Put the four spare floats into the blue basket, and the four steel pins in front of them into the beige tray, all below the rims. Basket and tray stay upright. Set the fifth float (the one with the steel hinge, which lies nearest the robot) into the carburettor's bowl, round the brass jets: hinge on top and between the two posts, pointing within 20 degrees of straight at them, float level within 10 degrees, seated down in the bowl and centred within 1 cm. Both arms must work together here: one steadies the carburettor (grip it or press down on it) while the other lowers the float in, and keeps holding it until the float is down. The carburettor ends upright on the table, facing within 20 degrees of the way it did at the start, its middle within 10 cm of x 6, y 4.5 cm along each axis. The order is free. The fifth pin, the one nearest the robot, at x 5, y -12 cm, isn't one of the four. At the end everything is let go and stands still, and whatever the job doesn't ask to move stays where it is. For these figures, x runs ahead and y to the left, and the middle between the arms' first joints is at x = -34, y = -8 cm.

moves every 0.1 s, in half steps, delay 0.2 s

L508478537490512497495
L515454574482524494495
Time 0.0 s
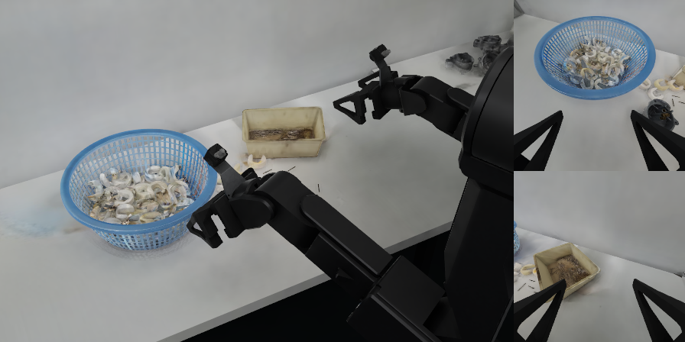C539 R547677542426535557561499579099e649676477 L478680452438562549562500579099e556677377

L509434595487526500491
L503444582491522502494
L511472565488520497500
L516490572488520494495
L514488583489520496495
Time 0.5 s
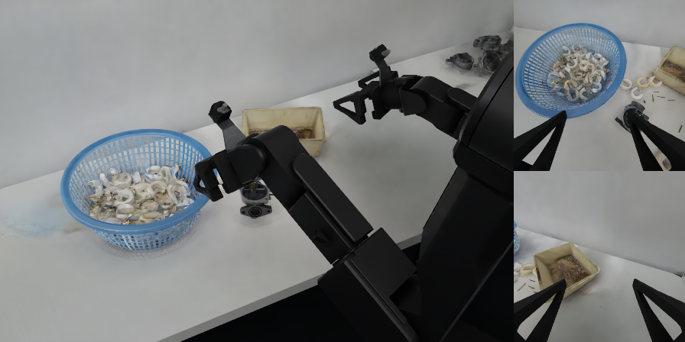C539 R547677542426535557561499579099e649676477 L482671467451573548575508565089e544674387

L517494580488520494500
L517500580488520494494
L517504580487518493494
L520506581487520493500
L520504584488520494494e452466555
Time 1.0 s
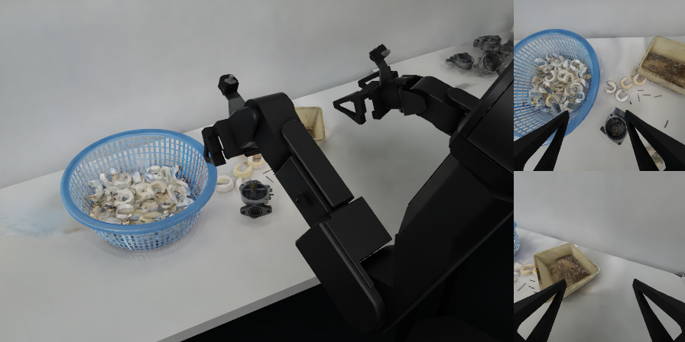C539 R547677542426535557561499579099e649676477 L486670486462581545586513549078e533669401

L520506581487520493494e448460554
L514506576483522495500
L511518565481522492500
L518528565480526490500
L516534546477530490494e453452537
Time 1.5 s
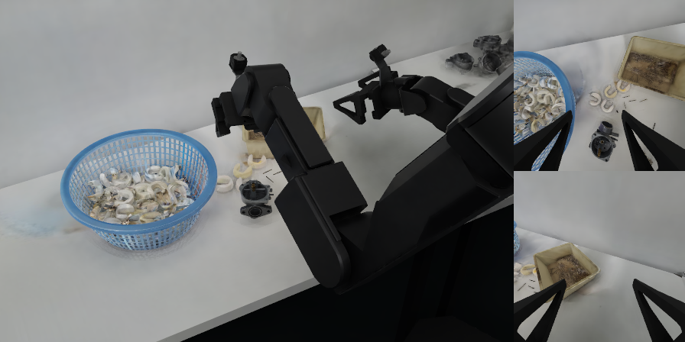C539 R547677542426535557561499579099e649676477 L489672501473588540594514533072e524662412

L509536524475528491494e446452522
L488538501473526498494
L485546491474524493500
L488548491475524491500
L489546493477524493500e457450516
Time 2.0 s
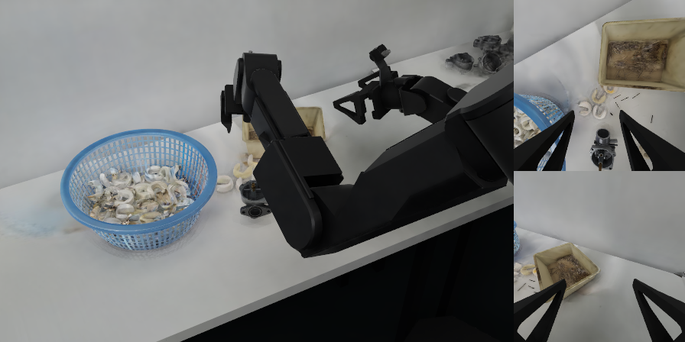C539 R547677542426535557561499579099e649676477 L493681508491596526600510500064e514651420

L488528494485512497500e461458508
L477524490488504504500
L488526497494502499500
L493526498496502498500
L496520501496502498500
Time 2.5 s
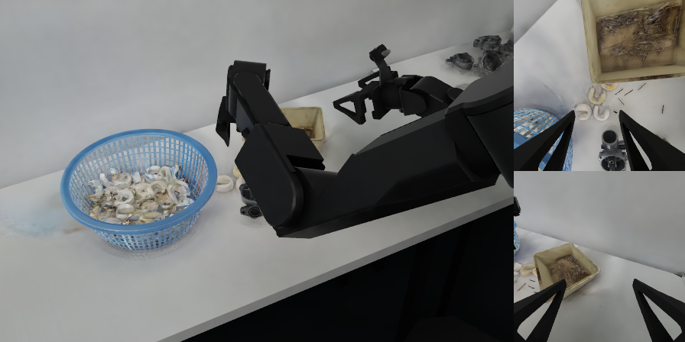C539 R547677542426535557561499579099e649676477 L493689507495598517599507490064e509645422

L497512505e482476506
L495512507497502500500e481474508
L487510500497504505500
L483514495
L489512496497500500500
